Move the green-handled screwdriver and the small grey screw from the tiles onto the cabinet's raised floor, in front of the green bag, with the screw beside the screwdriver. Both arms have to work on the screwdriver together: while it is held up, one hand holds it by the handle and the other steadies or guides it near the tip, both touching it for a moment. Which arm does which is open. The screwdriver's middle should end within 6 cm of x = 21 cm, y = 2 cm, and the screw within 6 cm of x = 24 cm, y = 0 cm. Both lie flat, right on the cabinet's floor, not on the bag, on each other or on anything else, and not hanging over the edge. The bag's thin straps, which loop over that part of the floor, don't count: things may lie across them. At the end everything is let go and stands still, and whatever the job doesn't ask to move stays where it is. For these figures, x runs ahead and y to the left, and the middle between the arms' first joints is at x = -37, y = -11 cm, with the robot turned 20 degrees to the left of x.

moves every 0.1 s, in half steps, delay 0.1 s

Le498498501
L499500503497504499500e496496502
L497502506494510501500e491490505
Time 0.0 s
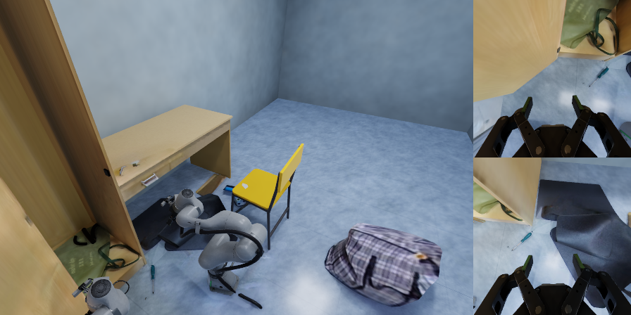C533 R392806516457588519539499592090e523761442 L335807378458589516540503592091e463760303

L493502513489516501500e483482507
L490502519483524502500e476474511
L485500526480530504500e467466515
L482498535475536504500e459458520
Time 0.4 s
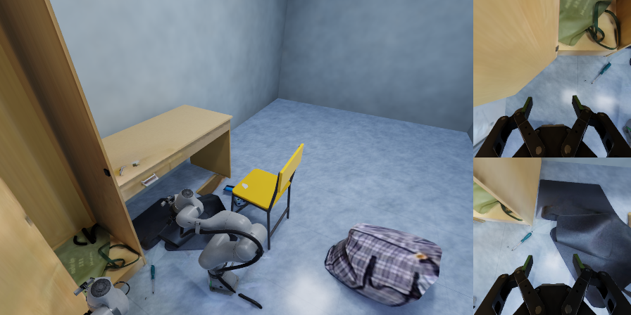C533 R392806516457588519539499592090e523761442 L334808378458590515547507588091e462758304

L479498541472544504500e451452522
L476500549470550503500e441446525
L476504556467556502500e434442529
L474508562464560501500e425440534
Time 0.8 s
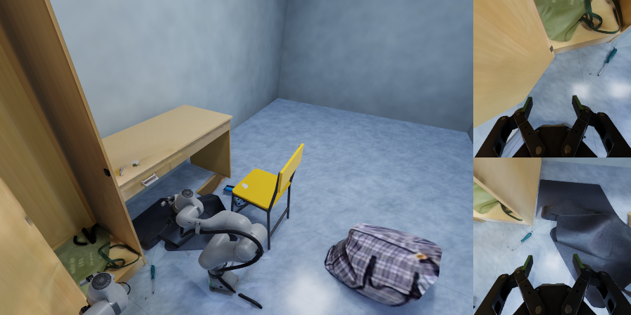C533 R392806516457588519539499592090e523761442 L332810382459591511564519574091e457753307

L473512569462566500500e418438537
L472516574461570499500e412438543
L471520581459576499500e405440547
L471524589458580498500e400444551
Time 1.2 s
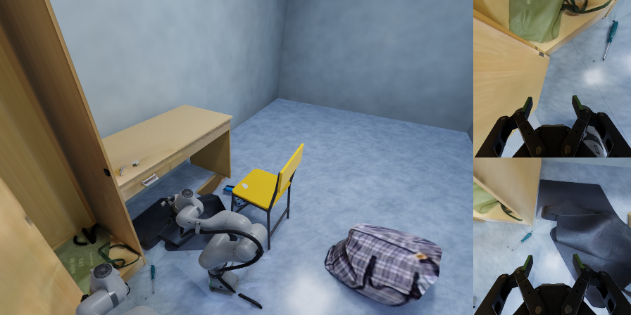C533 R392806516457588519539499592090e523761442 L329812390462592507584531545091e448746311

L473530594458584498500e396448556
L474536598459588495500e392452561
L475542602458590493500e389458564
L478548607459594492500e385464569
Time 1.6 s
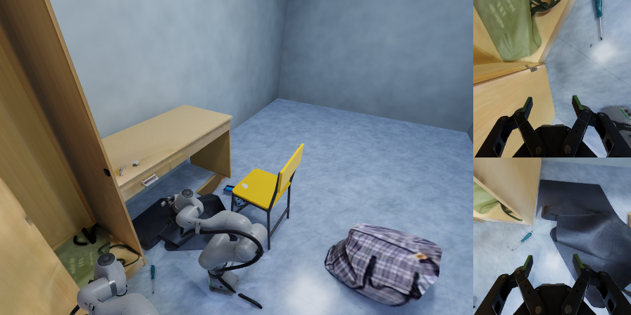C533 R392806516457588519539499592090e523761442 L327818401465594502594535499091e436740318

L480554611461596491500e382470573
L485562615463598490500e382478575
L490566617463600490500e382486580
L496572618465602489500e383494581
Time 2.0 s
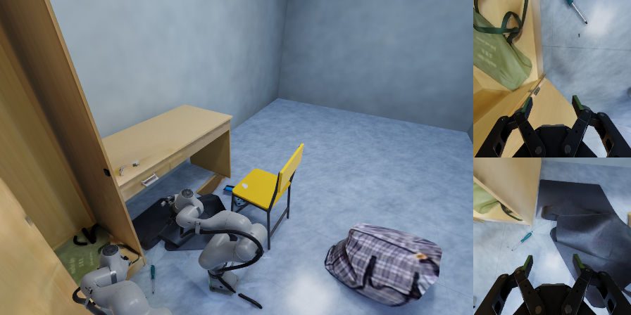C533 R392806516457588519539499592090e523761442 L325826415469595500582527449091e421735327

L498576619467602489500e384502583
L503580619468602488500e384510583
L507584619470602487500e386518584
L513588616474600485500e390526587
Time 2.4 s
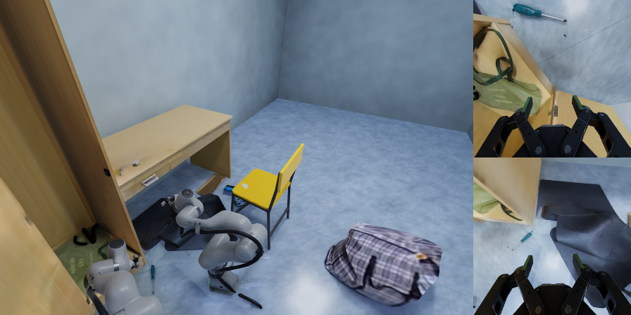C533 R392806516457588519539499592090e523761442 L327838430474597498546511412091e406735338

L515590612476598486500e396534586
L518590609479598486500e400540584
L523590606481596485500e404546579
L526590602483592486500e409550576
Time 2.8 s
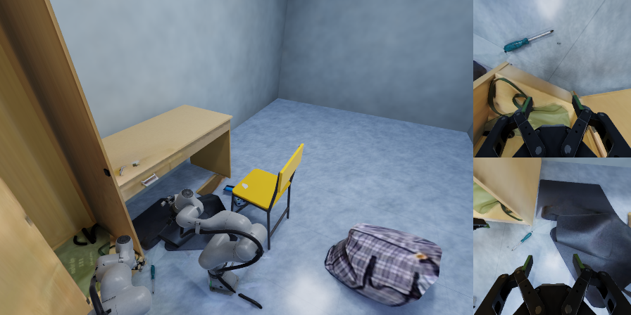C533 R392806516457588519539499592090e523761442 L332852445480598497498497400091e393739349

L527588597488588486500e415554573
L530586593490586485500e420558570
L534584588491582487500e427560567
L534580584493578488500e434562563
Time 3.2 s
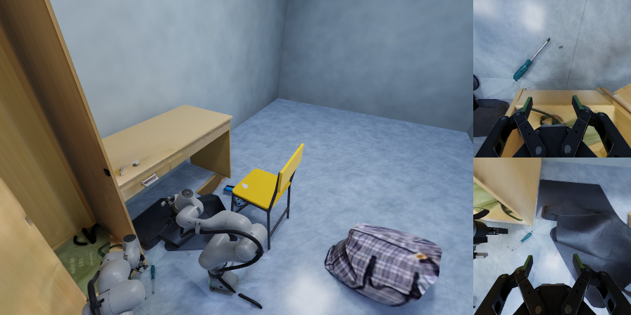C533 R392806516457588519539499592090e523761442 L338866457487599498454492411091e382746359

L536576580495572487500e441562559
L537572573496568488500e448562555
L534568568499562489500e453560552
L533562562500558491500e459556547
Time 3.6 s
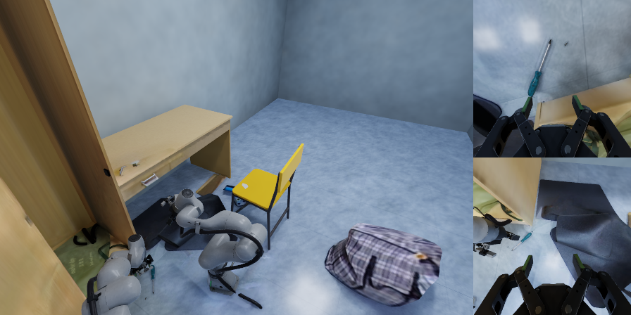C533 R392806516457588519539499592090e523761442 L344877466494600498425494434091e374754366

L530554556500552491500e465554541
L525546550501546493500e470548537
L522540545502538495500e476542531
L516532539503532496500e482536526
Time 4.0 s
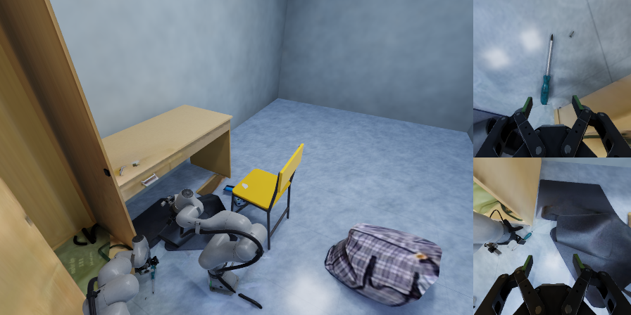C533 R392806516457588519539499592090e523761442 L350886471499600499411499454091e369760371

L511524533502526499500e487530523
L505514527502518499500e491522516
L501506522501512502500e495514512
L498500517501508502500
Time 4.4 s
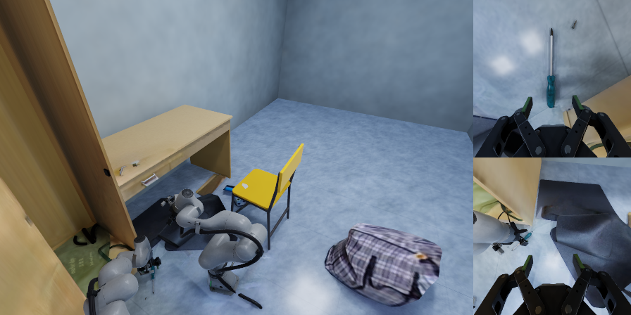C533 R392806516457588519539499592090e523761442 L352890474501600499407501464091e367764374

L496496514
L498496513
L497496511
L498498508
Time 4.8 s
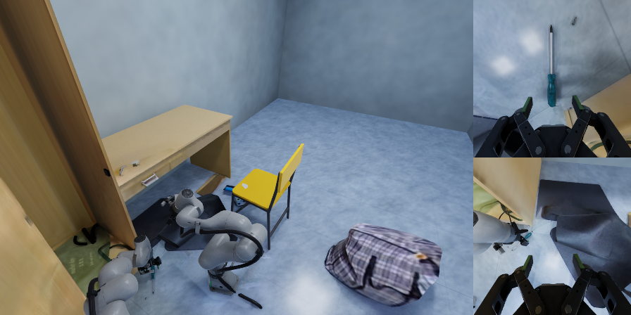C533 R392806516457588519539499592090e523761442 L352890475501600500406501466091e366765374

L497500504
hold
hold
hold
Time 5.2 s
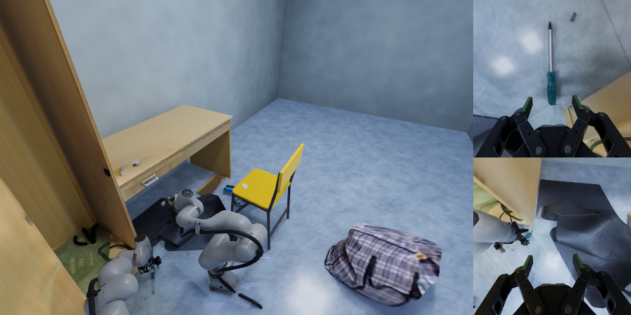C533 R392806516457588519539499592090e523761442 L352890476501600500406501467091e366765374

hold
hold
hold
hold
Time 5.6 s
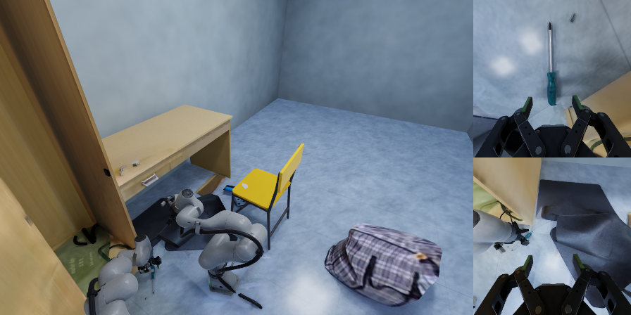C533 R392806516457588519539499592090e523761442 L352890476501600499405500467091e366765374

hold
L500502500500498500465
L498504501500498500465
L497510504500500500468
L497514506500500500480e469524496
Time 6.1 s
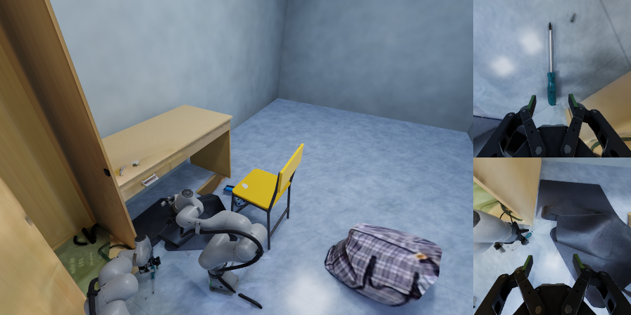C533 R392806516457588519539499592090e523761442 L352890476501600499405500467071e366766374

L498516508500500500490e461530496
L499518510
L498520513503496496500
L497518511501494497500
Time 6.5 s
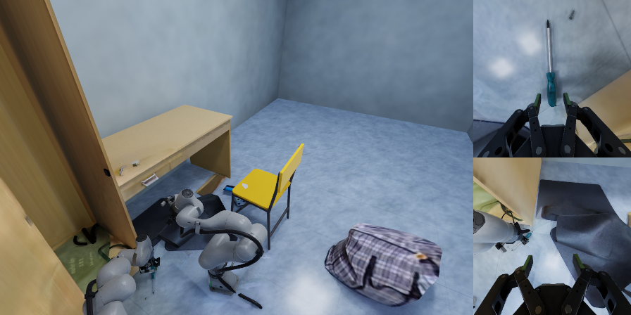C533 R392806516457588519539499592090e523761442 L352892477499600499405499470056e363768374

L499518510e460534494
L500516509e459536491
L501514511504496498500
L500518509504496495500
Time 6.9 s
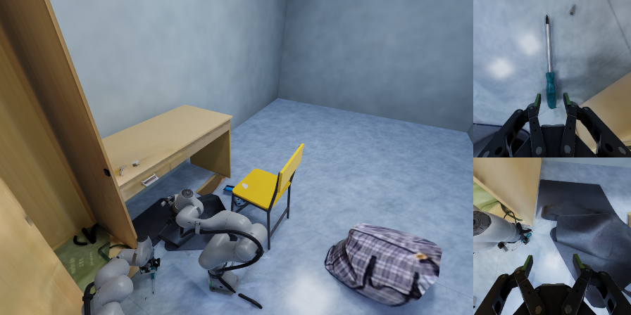C533 R392806516457588519539499592090e523761442 L351895478499600498405498470056e359772375

L501520506503496496500
L503516505503494496500e468530492
L506516506504494498500e467532490
L505516504504494498500
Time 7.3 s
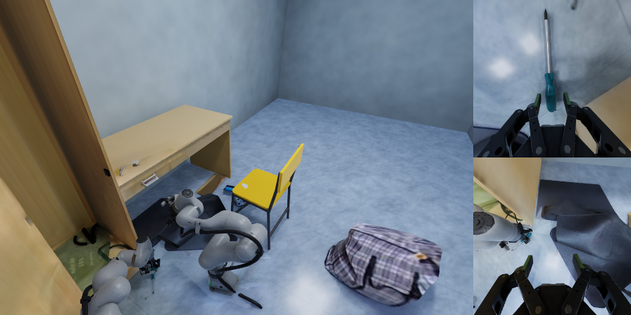C533 R392806516457588519539499592090e523761442 L351897478499600498405499470056e356775374

L502516504503496496500
L502516504
L503514505
L506510506e476528493
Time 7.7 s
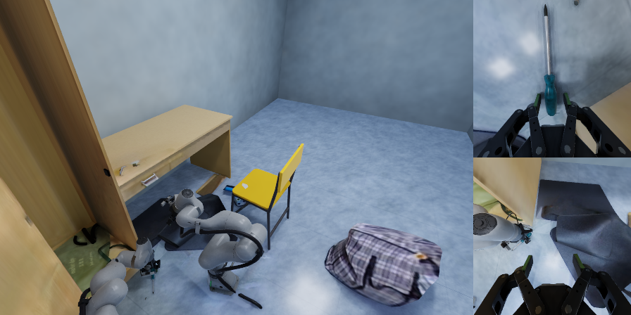C533 R392806516457588519539499592090e523761442 L351900478500600499405499469056e353778374

L505512504e475530491
L506512506
L503514505503494496500
L500500500500500500500
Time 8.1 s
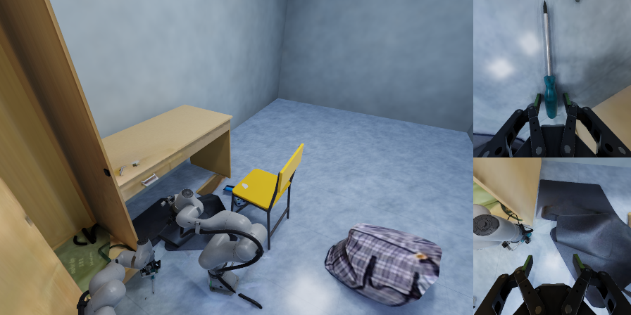C533 R392806516457588519539499592090e523761442 L351902478499600498405499470056e351781373

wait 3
L500496500
L500490500
L500490500500500500460
L500490500500500500460e494500494
L502492499500500500460e494500494
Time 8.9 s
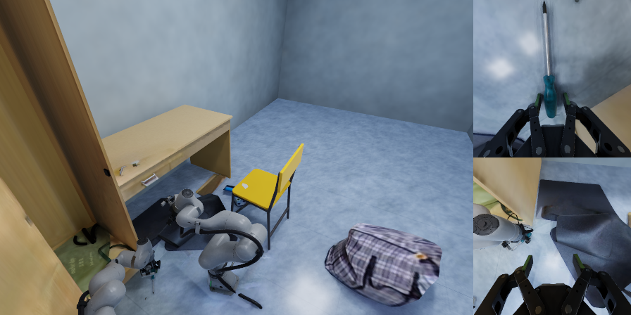C533 R392806516457588519539499592090e523761442 L351901478499600498405499469048e351781373

L499494498500500500460
L499498498502500499468
L499498498502498499472
L500498500502498499472
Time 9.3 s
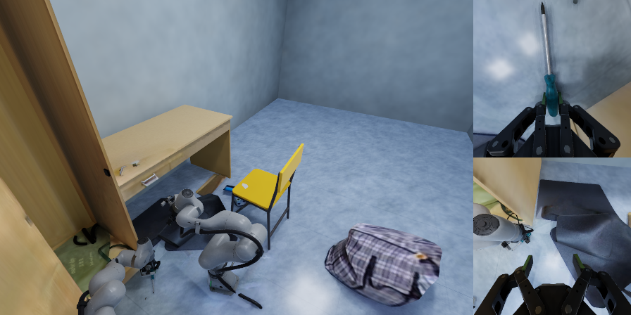C533 R392806516457588519539499592090e523761442 L350901478499600498405498470028e351781373

L502498499502498499472
L504498500
L504498500
L506498499
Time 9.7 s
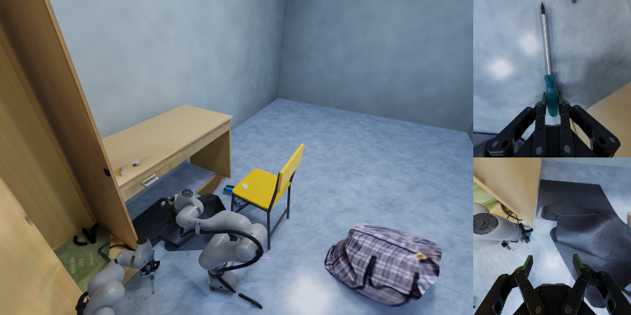C533 R392806516457588519539499592090e523761442 L350901478499600498405499470028e351781373

L504498500
hold
hold
L499492498
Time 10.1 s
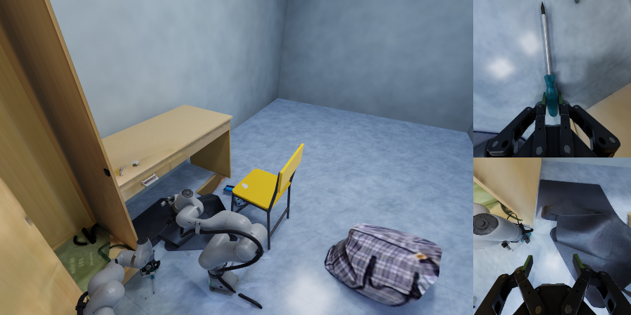C533 R392806516457588519539499592090e523761442 L351901478499600498405499469028e350781372

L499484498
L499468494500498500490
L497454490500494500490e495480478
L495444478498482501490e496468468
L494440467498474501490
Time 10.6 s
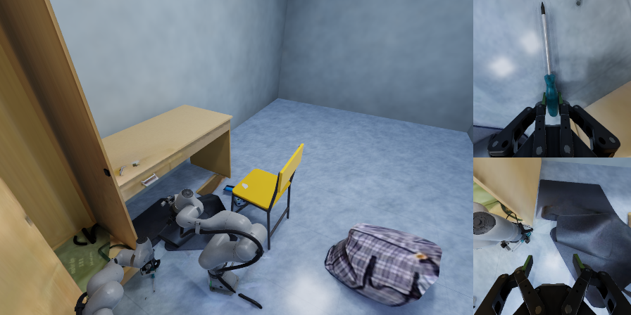C533 R392806516457588519539499592090e523761442 L351897479501600499406500467026e350780371

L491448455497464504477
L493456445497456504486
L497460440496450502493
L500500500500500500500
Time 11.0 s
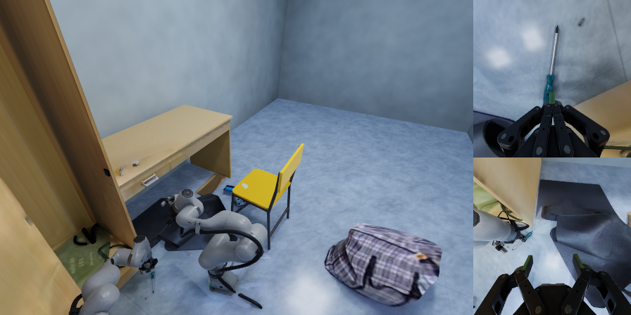C533 R392806516457588519539499592090e523761442 L350891475500600499413500450000e349776366

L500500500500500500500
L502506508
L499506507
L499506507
